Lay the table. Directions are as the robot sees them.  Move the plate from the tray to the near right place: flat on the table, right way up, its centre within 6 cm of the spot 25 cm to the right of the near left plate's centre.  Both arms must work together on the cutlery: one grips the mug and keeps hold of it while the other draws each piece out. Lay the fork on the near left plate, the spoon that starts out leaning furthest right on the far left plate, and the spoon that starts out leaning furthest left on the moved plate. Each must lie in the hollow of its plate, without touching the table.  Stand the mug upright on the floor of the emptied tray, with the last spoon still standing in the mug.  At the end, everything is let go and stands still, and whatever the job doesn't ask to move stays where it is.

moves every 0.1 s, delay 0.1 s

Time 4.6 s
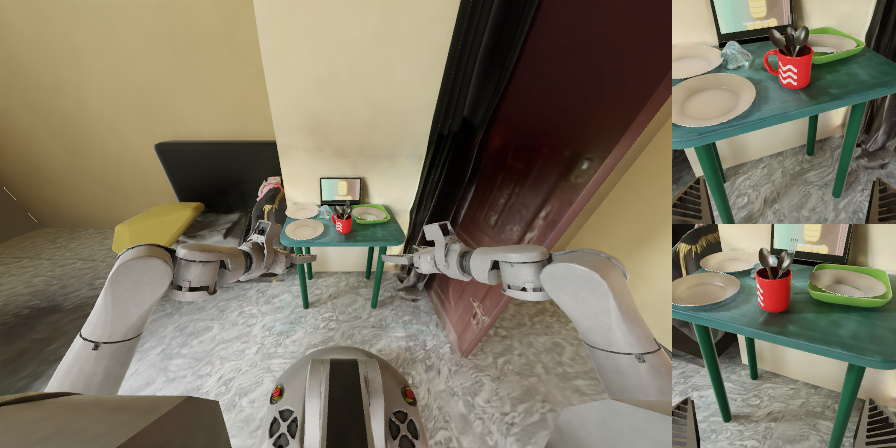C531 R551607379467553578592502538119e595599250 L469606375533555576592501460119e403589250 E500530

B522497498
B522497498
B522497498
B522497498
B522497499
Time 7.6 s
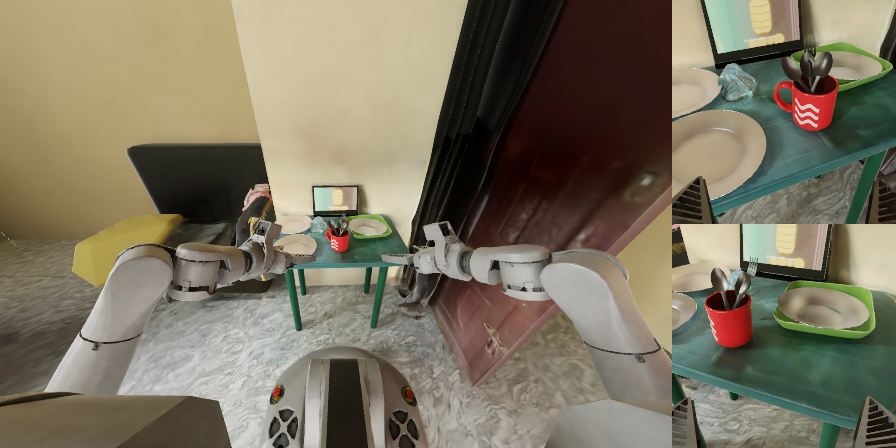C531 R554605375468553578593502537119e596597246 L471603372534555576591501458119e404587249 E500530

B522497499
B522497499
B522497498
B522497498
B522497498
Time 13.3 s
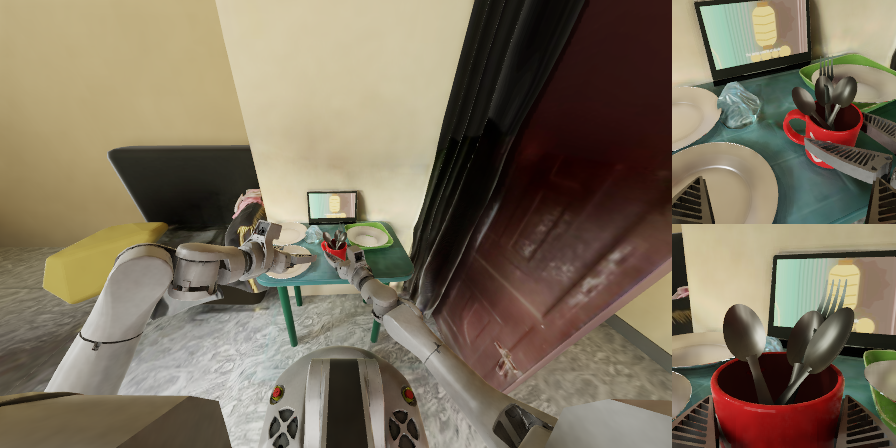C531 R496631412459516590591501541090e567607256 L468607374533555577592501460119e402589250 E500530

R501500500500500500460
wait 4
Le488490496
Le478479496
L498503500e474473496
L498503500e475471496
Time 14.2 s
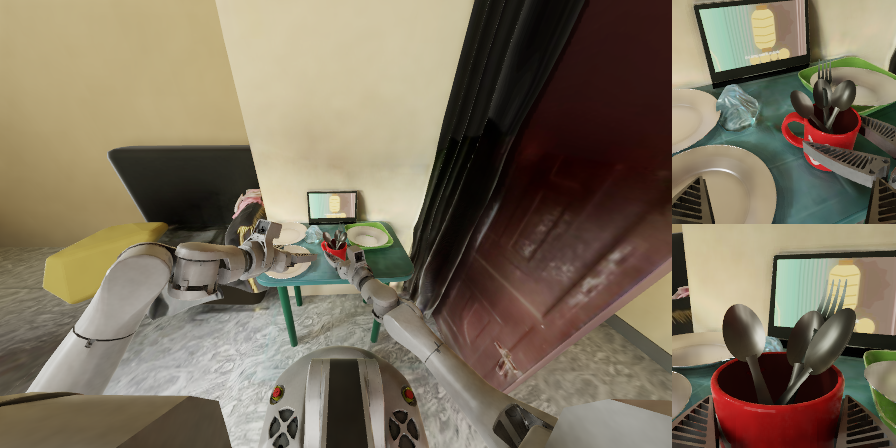C531 R496631412459516590591501541090e567607256 L469606375533555577592501460119e397583250 E500530

L498503499e477470498
L498503499e478469498
L498503499e480468500
L498503499e482467501
L498503499e487475501
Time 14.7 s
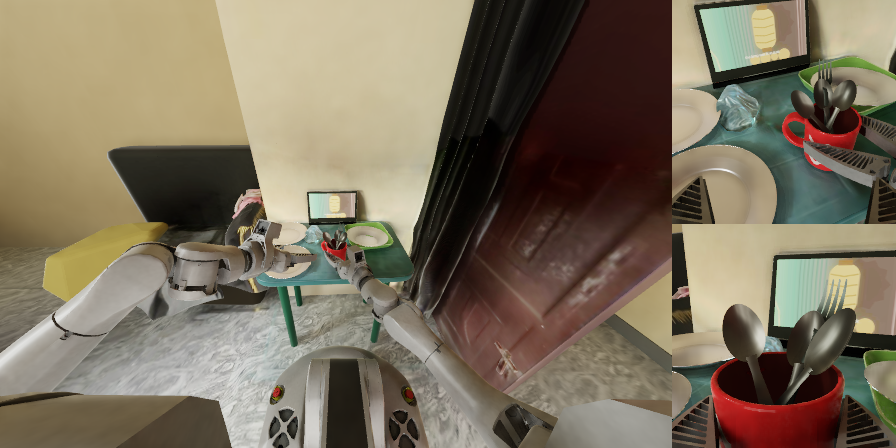C531 R496631412459516590591501541090e567607256 L469606375533555577592501460119e387570250 E500530

L499503499
L500503499
L500502500
hold
hold
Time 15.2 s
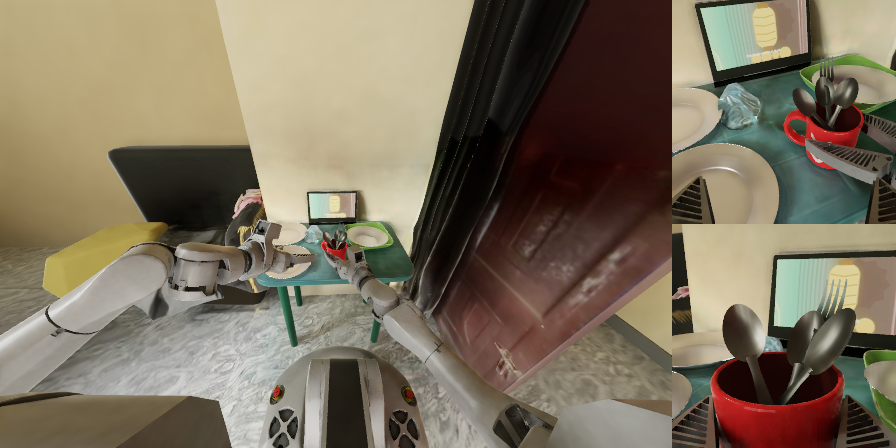C531 R496631412459516590591501541090e567607256 L468607375533555577592501460119e385565250 E500530

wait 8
R500490498
R500481495
R503469493
R506465491
R523473489 L513504506500495492492
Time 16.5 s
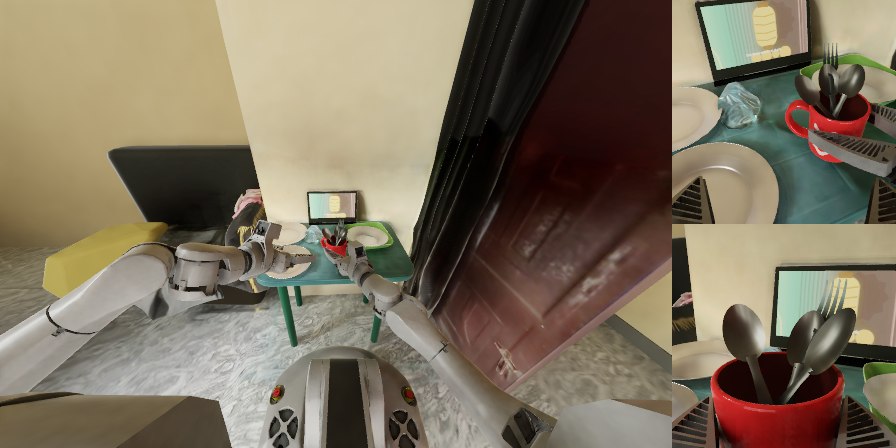C531 R497621409459517590591501542090e571607253 L468607374533555577592501460119e387568251 E500530

R539485487 L525507512499489485492
R548496487 L531505519500486481485
R548500486500499500490 L535502523500485479489
R550501487 L536504523500484478484
R549501486501498499490 L536503523500484478489
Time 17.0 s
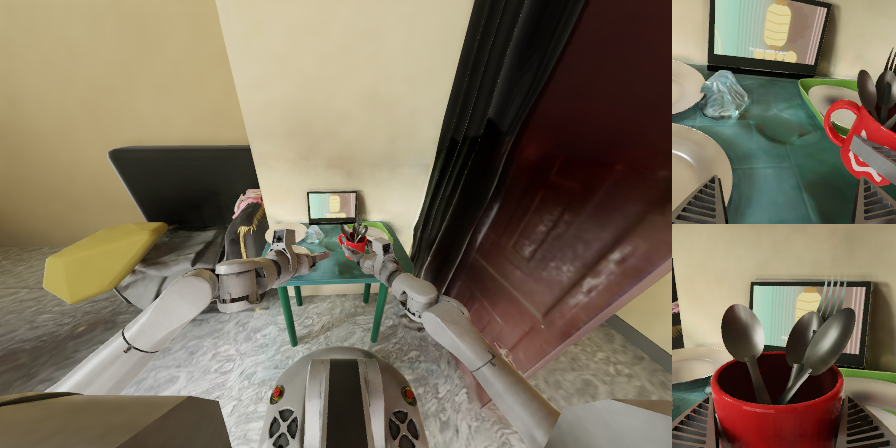C531 R520617404459516590591502541090e583605245 L486613382531547583594470482092e401586254 E500530

R549501486 L536505522499484477484
R549500487 L536506522499484477490e563539497
R549500486 L536507521499484477485e567533495
R549501486 L539509519498484477490
R547503487499499500490 L537510519498484477484
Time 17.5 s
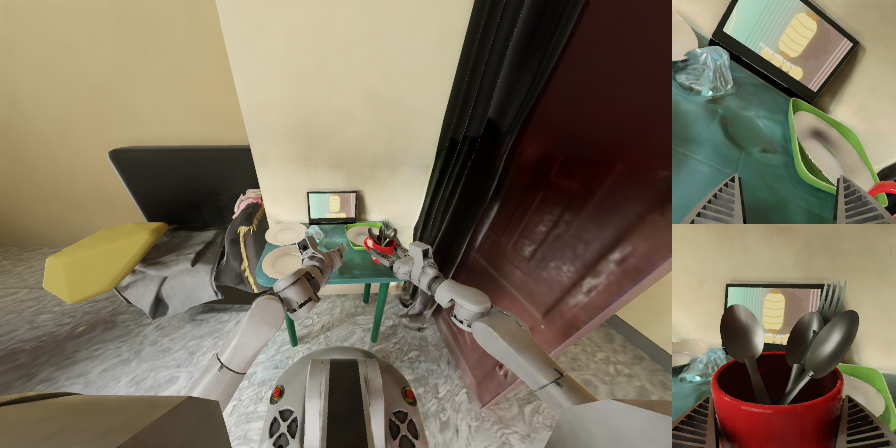C531 R544616398458516589590501543090e595600237 L503617391525539589579439504067e428603255 E500530

R545503488 L537508520499485477489
R537502491 L537508520499485478484
R529502492 L537508520498484478489e566497507
R520500495 L537508520498484478484e562491514
R515500497 L539507520499485478490
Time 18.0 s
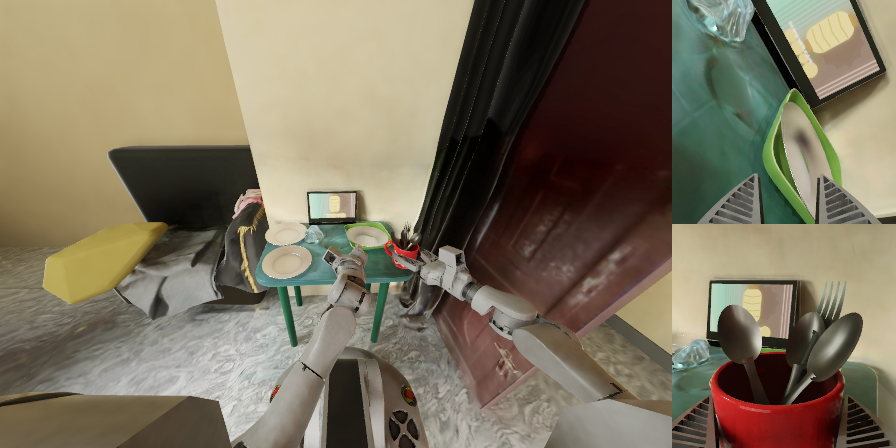C531 R563617393457517589590502543090e602596232 L524623402512533593542413526035e461605259 E500530

R507499498 L537507520499485479486
R503498500 L537508518498486479491e543474538
R501497501 L527504513499489484492e522478542
R501497501 L512498513501492492500
R501497501 L507497511501495495495
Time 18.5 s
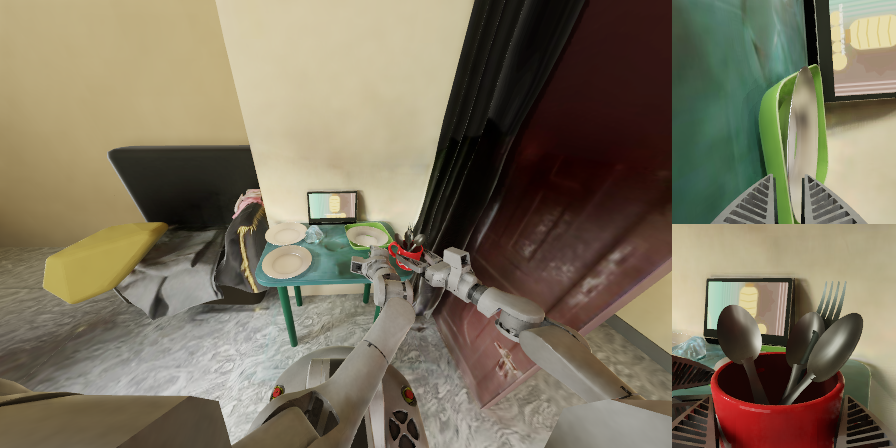C531 R565618393457517589590502543090e603595231 L540628409503533594507406533017e480596272 E500530

R501497501 L508497508500496495500
R501497501 L504496505500498497500
R501498501 L499494504
L499497502
hold
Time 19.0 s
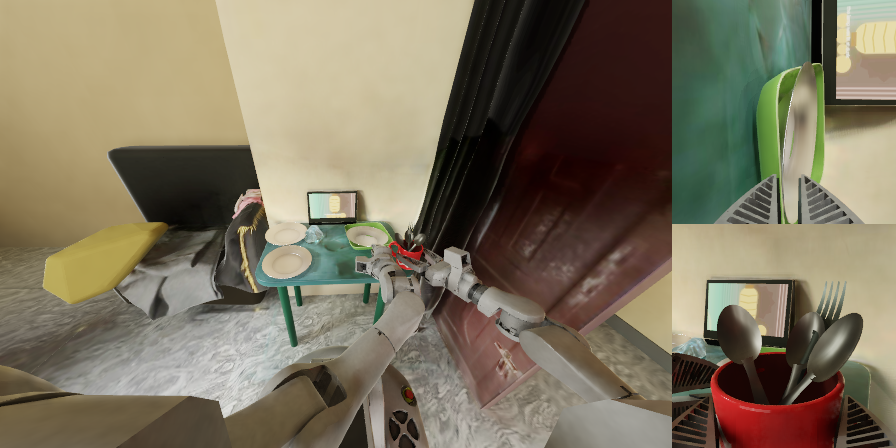C531 R565617393457517589590502543090e603595231 L542628411501533594502406533014e481592279 E500530

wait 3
L500501504
L500504507500500501500
L500505510
L500503513e498489520
L499502514e497488521
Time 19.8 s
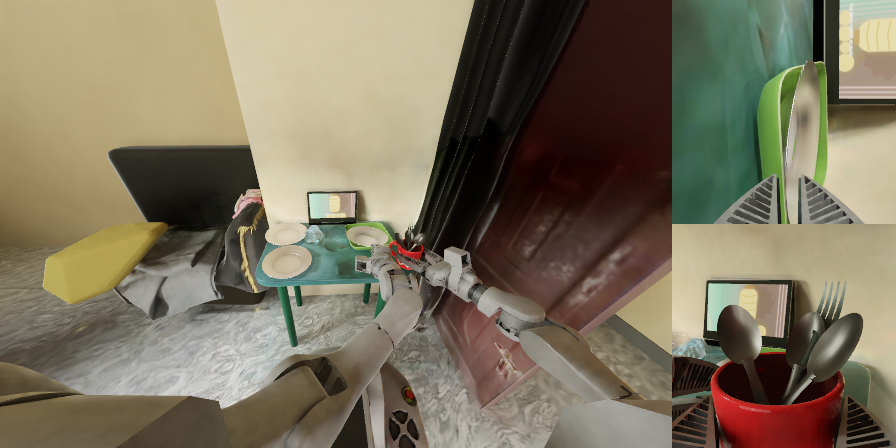C531 R565617393457516589590502543090e603595231 L543630414502534594502406534014e482589283 E500530

L495500515
L497500513
L500502511
L502502509e500489515
L501501508e499489516
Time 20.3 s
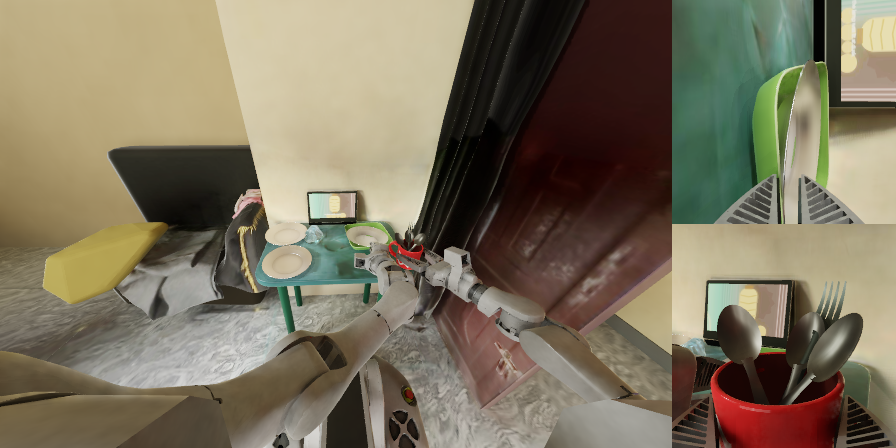C531 R565617393457516589590502543090e603595231 L543632419502534594502406534014e482585289 E500530

L494499507501499501494
L496500503501500501494
L499502500
hold
L502501499500500500494e499495506
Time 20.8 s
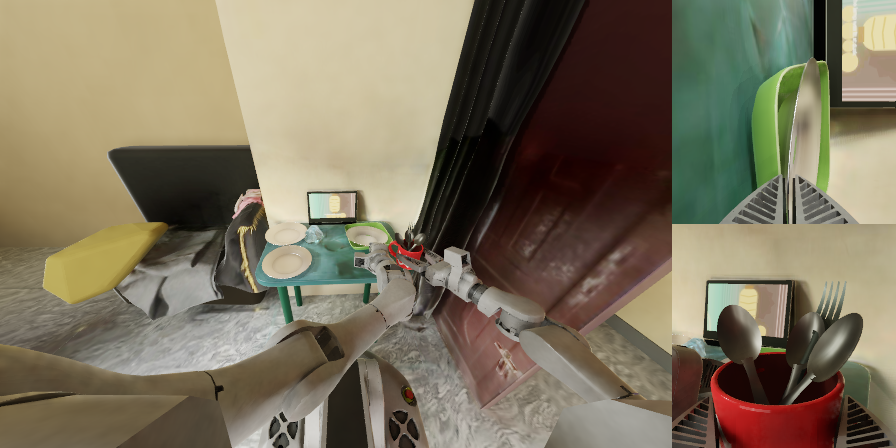C531 R565617393457516589590502543090e603595231 L541632421501533594503406533005e481583293 E500530

L502501499500500500494e499495506
L495498503
L497499501
hold
hold
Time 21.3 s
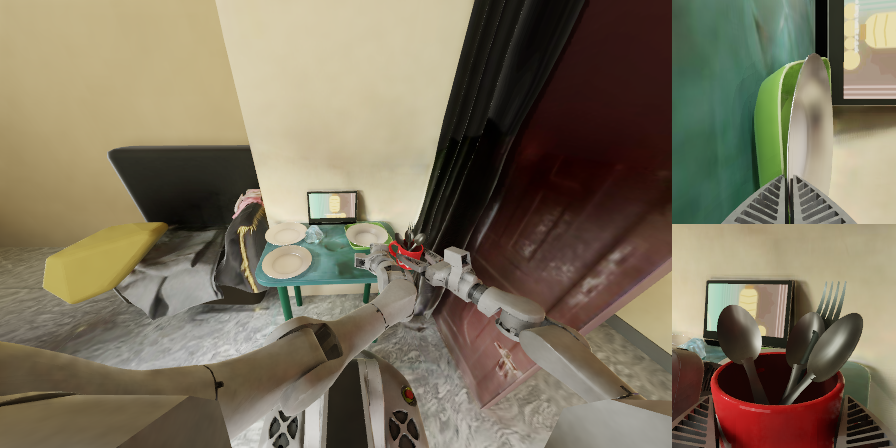C531 R565617393457516589590502543090e603595231 L542632421501533594503406533002e480582294 E500530

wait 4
L500490500
L500481500
L499474499
L499472497
L499475495
L498478495e492497508
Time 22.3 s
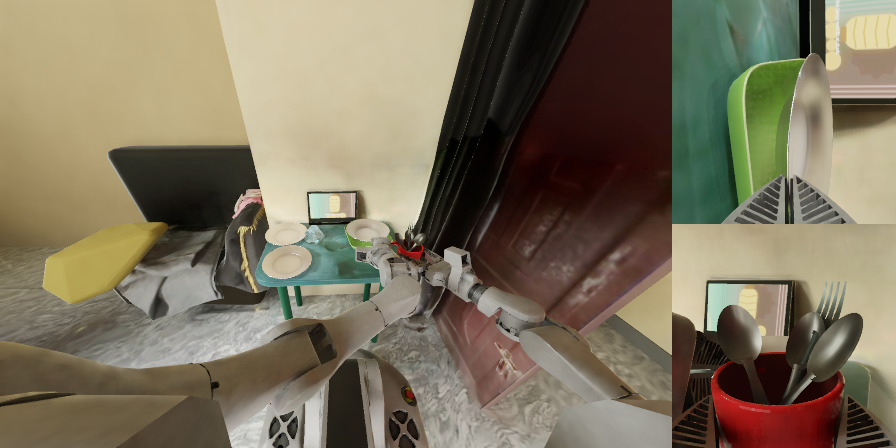C531 R565617393457516589590502543090e603595231 L542623419501534594503406534002e478583295 E500530

L498487497e494496508
L496493503
L499499502
hold
hold
